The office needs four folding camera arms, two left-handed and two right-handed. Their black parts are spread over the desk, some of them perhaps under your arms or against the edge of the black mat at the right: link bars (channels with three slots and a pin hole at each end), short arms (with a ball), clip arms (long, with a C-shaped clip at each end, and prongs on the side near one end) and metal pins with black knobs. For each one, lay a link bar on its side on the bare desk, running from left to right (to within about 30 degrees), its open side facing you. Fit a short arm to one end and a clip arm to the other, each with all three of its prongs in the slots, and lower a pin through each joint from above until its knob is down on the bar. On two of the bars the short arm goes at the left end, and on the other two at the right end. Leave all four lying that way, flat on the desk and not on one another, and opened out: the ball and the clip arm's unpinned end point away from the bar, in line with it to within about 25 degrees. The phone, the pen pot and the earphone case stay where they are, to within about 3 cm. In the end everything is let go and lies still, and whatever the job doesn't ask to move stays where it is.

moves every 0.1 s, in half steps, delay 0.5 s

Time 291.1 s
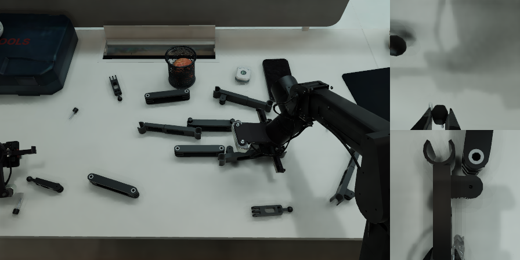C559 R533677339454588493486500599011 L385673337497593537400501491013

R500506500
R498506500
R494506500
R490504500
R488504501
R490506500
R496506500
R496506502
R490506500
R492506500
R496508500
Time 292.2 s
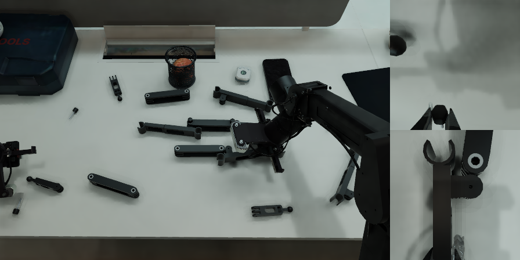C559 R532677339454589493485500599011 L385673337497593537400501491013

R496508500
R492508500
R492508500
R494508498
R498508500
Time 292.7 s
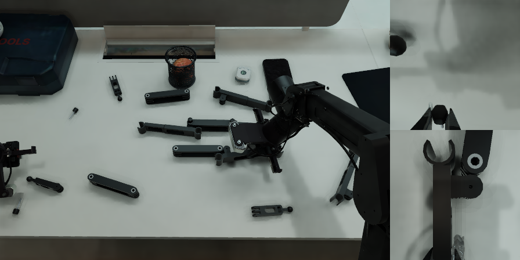C559 R531677339454589494485499599011 L385673337497593537400501491013

R498506500
R498506500
R498506500
R498506500
hold
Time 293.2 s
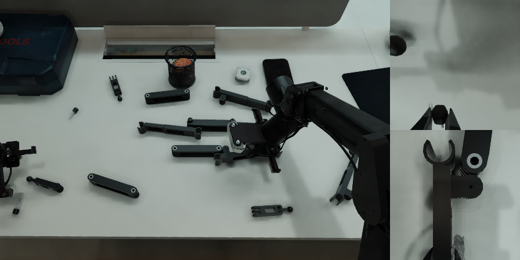C559 R531678339454589494485499599011 L385673337497593537400501491012

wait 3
R502500500
R506498500
R510496498
R510492498
R508492496
R504494498
R502494500
R502492500
R502492500
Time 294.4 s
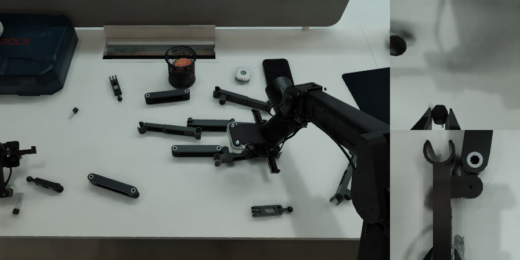C559 R531678338454589493486500599011 L385673337497593537400501491012

R502494500
R500494500
R500496500
hold
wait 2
R500500500
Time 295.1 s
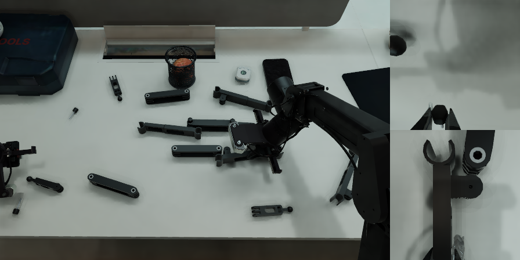C559 R531678338454589493486500599011 L385673337497593537400501491012

R500502502
R496504500
R492502500
R490502500
R488504503
R490504502
R496504502
R494506502
R490506502
R492506502
R496508502
R496508502
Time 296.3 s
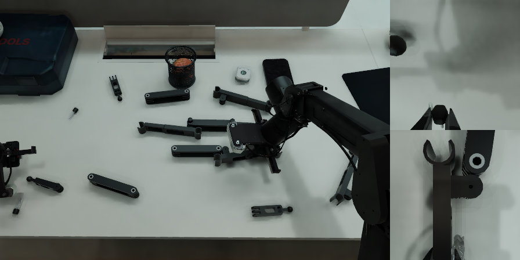C559 R530677338454589493485500599011 L385673337497593537400501491012

R492506502
R492506502
R496504500
R498504502
R498504502
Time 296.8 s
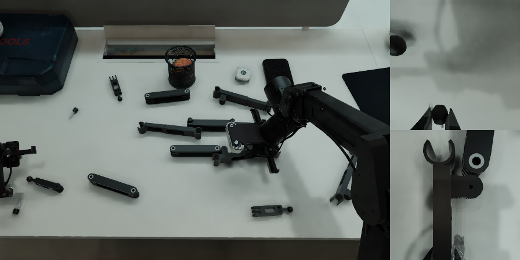C559 R530677338454588494485499599011 L385673337497593537400501491012

R500504502
R500504502
hold
hold
hold
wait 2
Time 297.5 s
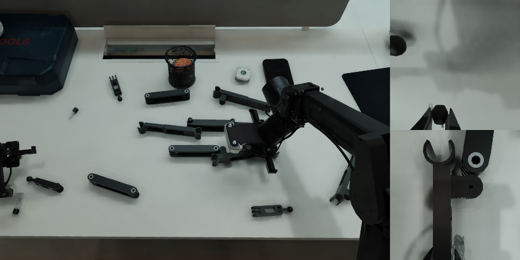C559 R529678339454588493485500599011 L385673337497593537400501491012

R504500500
R508500500
R508494500
R508486498
R506488498
R504490498
R502492498
R504494498
R504494500
R504494500
R502496498
hold
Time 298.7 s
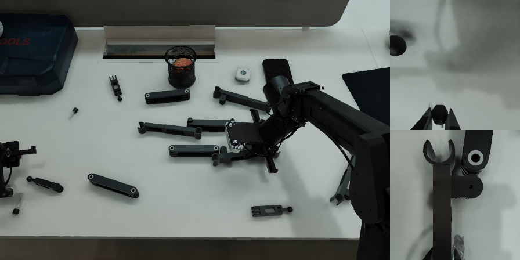C559 R529678338454588493486501599011 L385673337497593537400501491012

hold
hold
hold
R502504500
R502506500
R498506500
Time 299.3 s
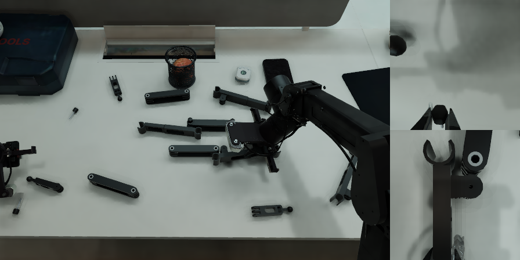C559 R530677338454588493486500599011 L385673337497593537400501491012

R494504500
R490504502
R488504503
R490504502
R496506502
R496506504
R490506504
R492506502
R496506502
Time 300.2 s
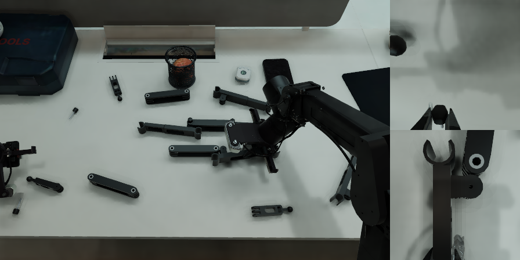C559 R528677338454588493485500599011 L385673337497593537400501491012

R496506504
R494506502
R494506502
R494506502
R496506504
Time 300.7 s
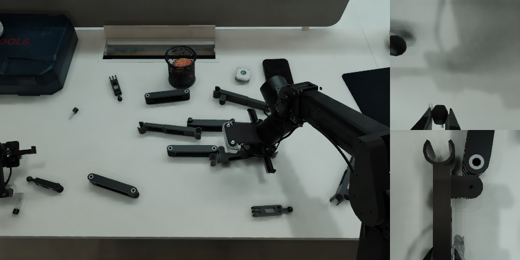C559 R528677338454588493485500599011 L385673337497593537400501491012

R498506504
R498506504
R498506502
R498504502
hold
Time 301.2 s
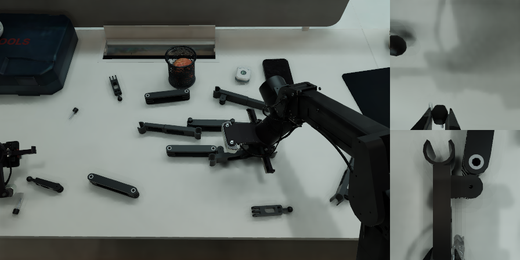C559 R527677338454588493485500599011 L385673337497593537400501491012

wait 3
R504500500
R508500500500502500490
R508500500
R508500500
R506498500
R504498498
hold
hold
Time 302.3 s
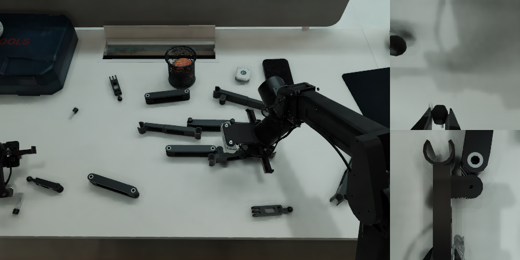C559 R527678338454589493486500599011 L385673337497593537400501491012

hold
hold
hold
hold
hold
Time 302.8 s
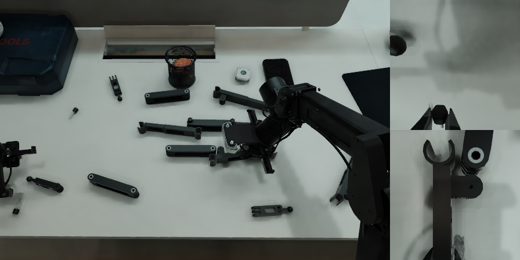C559 R527678338454589493486500599011 L385673337497593537400501491012

R500502500
R502504500
R498504500
R494502500
R490502502
R488502503
R492502502
R496504502
R494504502
